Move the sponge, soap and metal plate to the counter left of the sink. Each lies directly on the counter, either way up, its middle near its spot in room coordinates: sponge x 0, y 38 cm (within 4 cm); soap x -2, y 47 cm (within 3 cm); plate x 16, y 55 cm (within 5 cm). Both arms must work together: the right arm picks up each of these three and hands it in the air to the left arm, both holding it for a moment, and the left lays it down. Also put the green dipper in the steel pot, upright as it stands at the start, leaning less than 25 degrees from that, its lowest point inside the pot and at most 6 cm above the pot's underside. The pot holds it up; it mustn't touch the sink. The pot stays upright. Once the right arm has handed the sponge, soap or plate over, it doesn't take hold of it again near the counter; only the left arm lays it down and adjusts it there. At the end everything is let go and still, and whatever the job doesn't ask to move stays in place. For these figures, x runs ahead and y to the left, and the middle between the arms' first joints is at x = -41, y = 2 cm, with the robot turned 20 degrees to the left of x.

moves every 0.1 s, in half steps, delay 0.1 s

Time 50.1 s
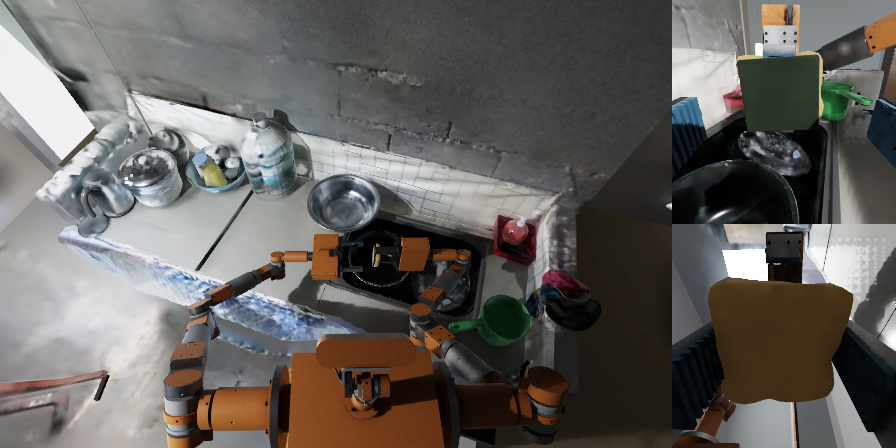C556 R530785409400504502504600500054e558765347 L519785408600496497497501400088e394769353

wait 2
L520502502494500499494
L541502503489500499494
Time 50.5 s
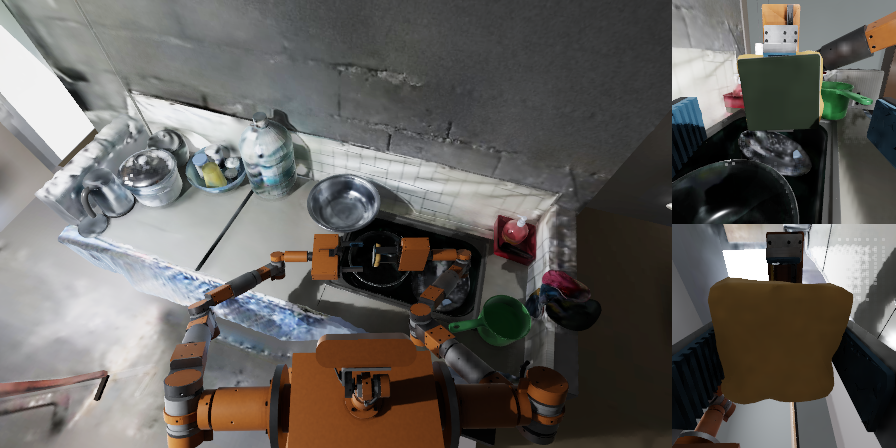C556 R530785409400504502504600500054e558765347 L520786409600497497497498400086e396769354

L551500500490500500500
L553500499e552524495
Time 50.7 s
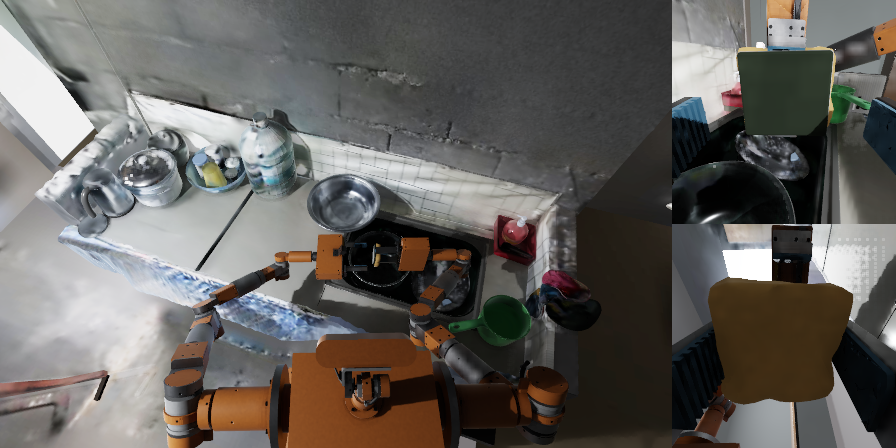C556 R530785409400504502504600500054e558765347 L525786409600496497497494400084e400770354

L546498500e550528489
L540496502
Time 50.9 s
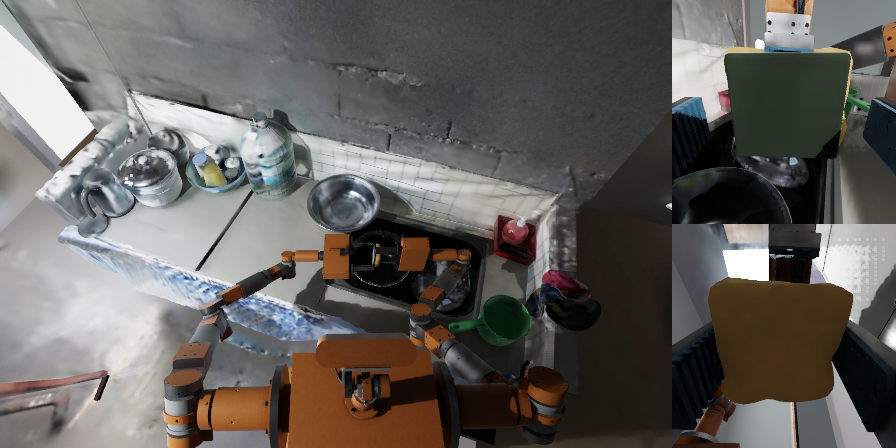C556 R530785409400504502504600500054e558765347 L531786408600496497497494400084e404772354

L523498497499502498464
L504498499499500498464
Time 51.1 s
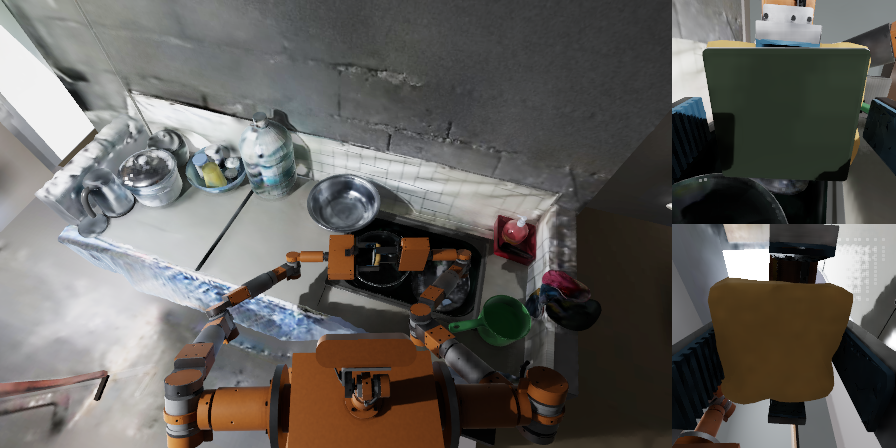C556 R530785409400504502504600500054e558765347 L534786408600496496496494400074e407773353

L502500499500500500474
L500502500500500500486
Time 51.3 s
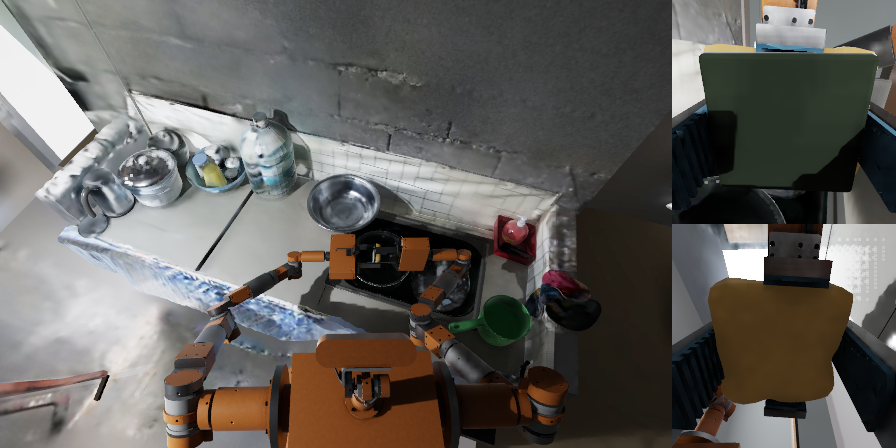C556 R530785409400503502503600500054e558765347 L534786408600496497496494400057e408773353

L500500500500500500491
L500500500498500501491
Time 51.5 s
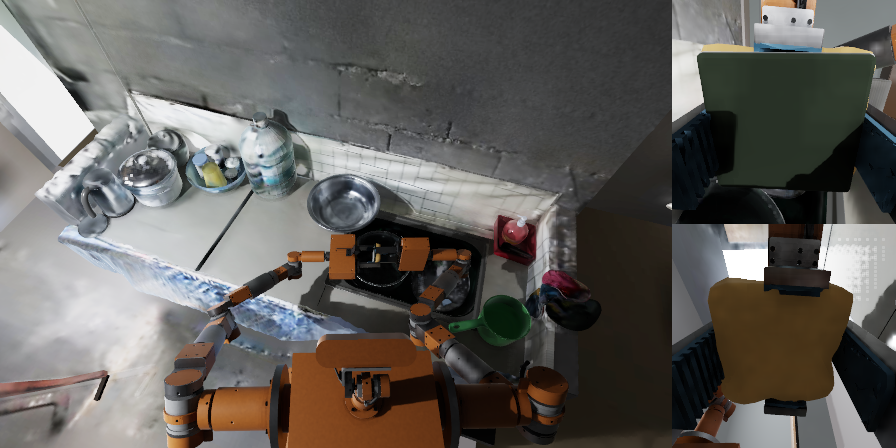C556 R530785409400504502504600500054e558765347 L534786408600496497496494400056e408773353

L500500500500500500492
hold
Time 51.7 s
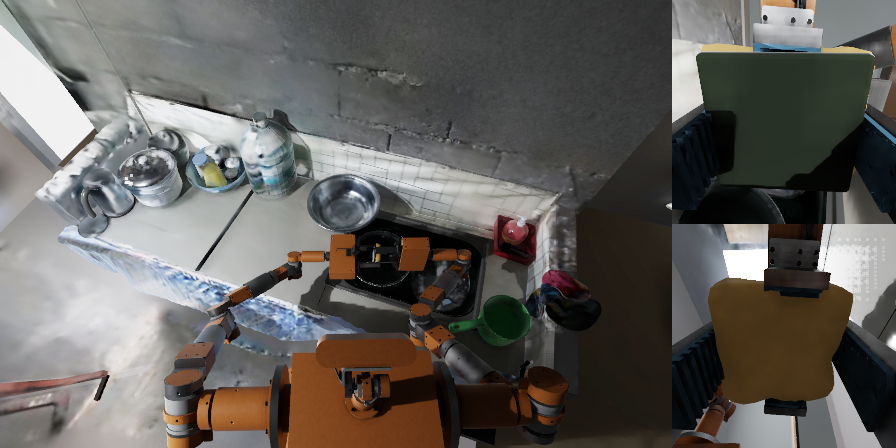C556 R530785409400504502504600500054e558765347 L534786408600496497496493400056e408773353

hold
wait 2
R500502500500500500522
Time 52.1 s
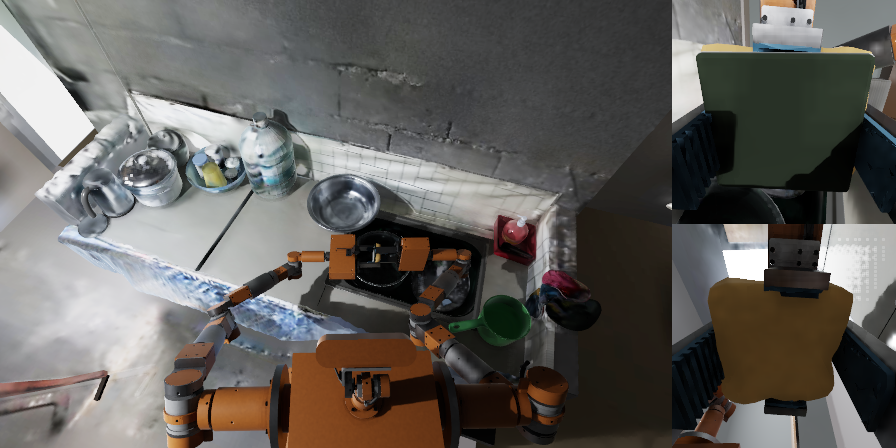C556 R530785409400504502504600500054e558765347 L534786408600496497496494400056e408773353

R500500500500500500522
R528500500499500498514 L476502501
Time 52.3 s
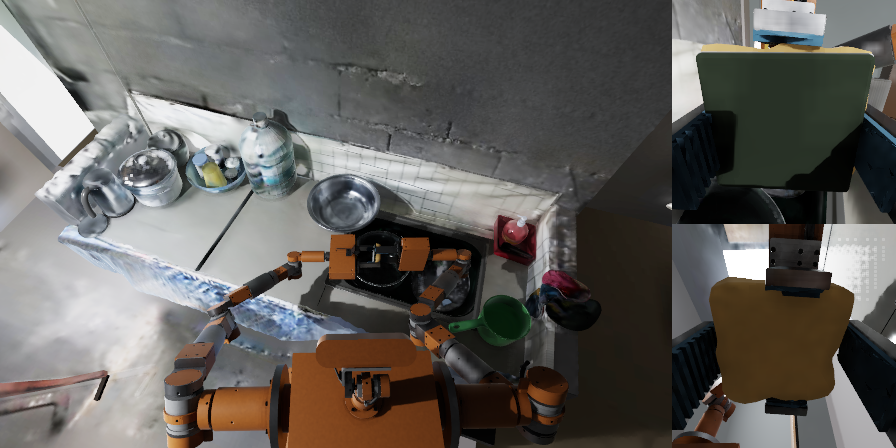C556 R530785409400504502504600500073e558765347 L534786408600496497496494400056e407773353

R556500499 L450504501500500503490e470516478
R570518498489512483468 L433516499500500523490e434494488
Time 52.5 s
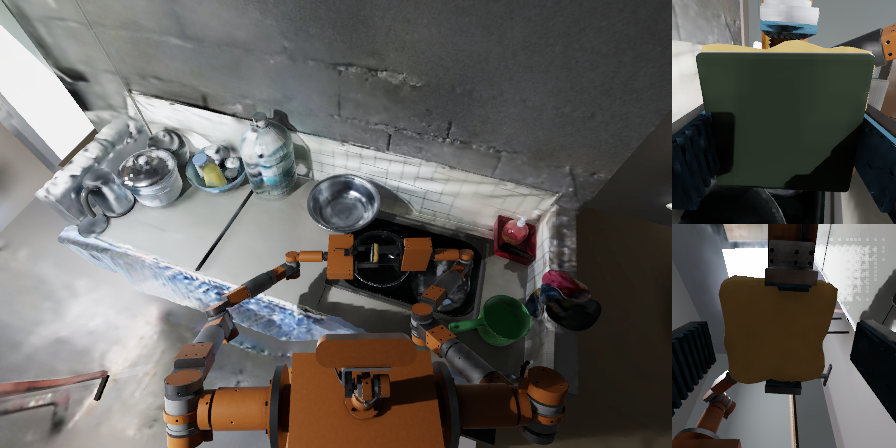C556 R536785408400504502504600500075e560766348 L528786409600497496496494400056e403773352

R572536494477522467468 L425526498501498540490
R568546492473526460478e493520478 L418530496503500552490
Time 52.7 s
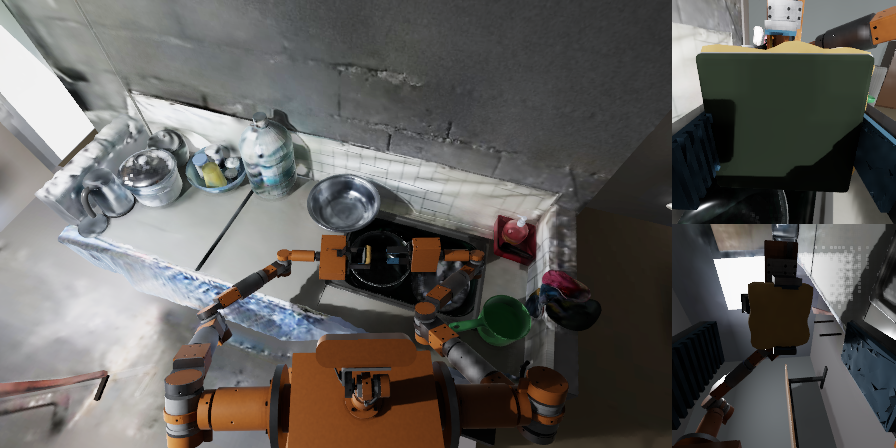C556 R544788408402517509516598491053e561767347 L521789408599512497498493400055e394769353

R567550491472528456491e490522475 L413534500502500557490
R567552488471528454500 L416532497504500556490e441418522
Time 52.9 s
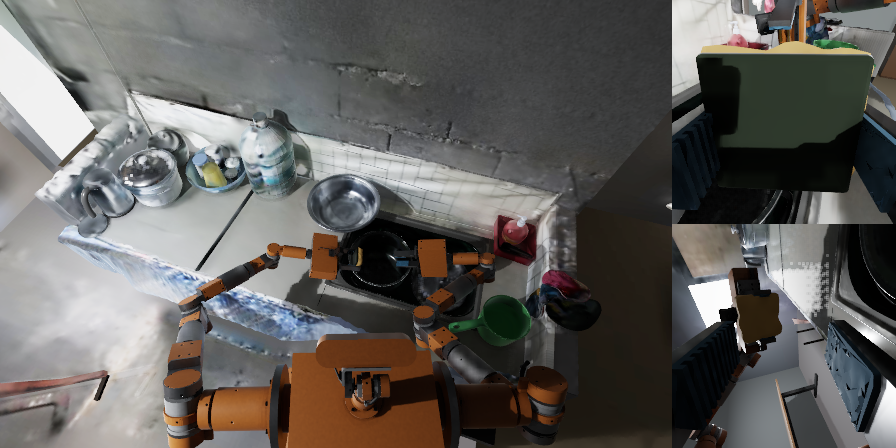C556 R552794407408535517531593478046e560769345 L512794407594534497499492400055e385759356

R568548489472528456500 L415532499504500556490e460438514
R568548489471528457500 L419526501504500556490
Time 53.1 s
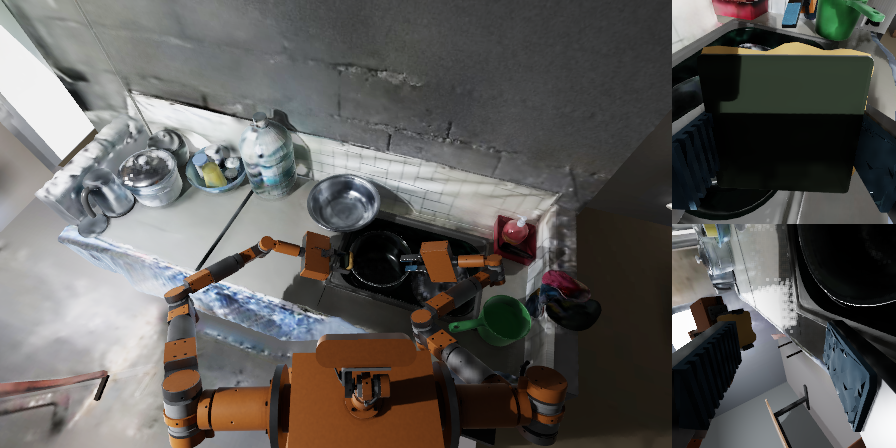C556 R559799406417552521543583464045e559770343 L502799406584554496500493400055e380751359

R568548489470528455500 L420528499504500556490
R567548488471528454500 L420526499504500556490e505460519
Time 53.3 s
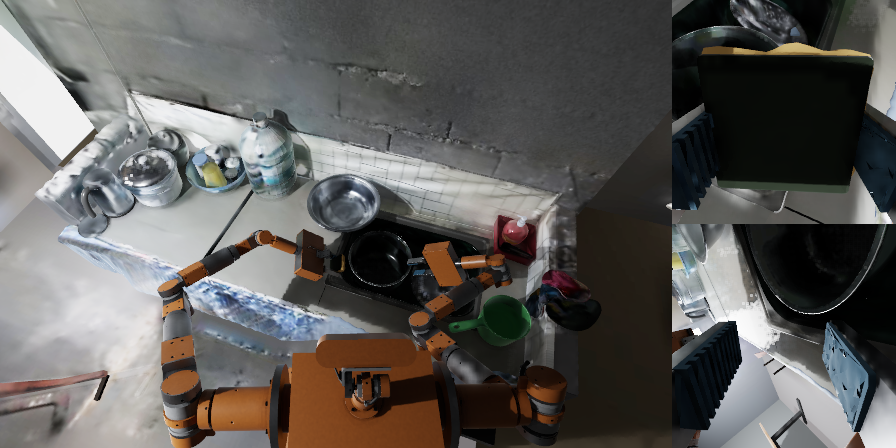C556 R567805405430568522551569449045e558771341 L494801406571571497501495400055e379745361

R567548488472528456500e498520478 L422526498502500554490
R567548488472528456500e504522482 L426528497502498554490
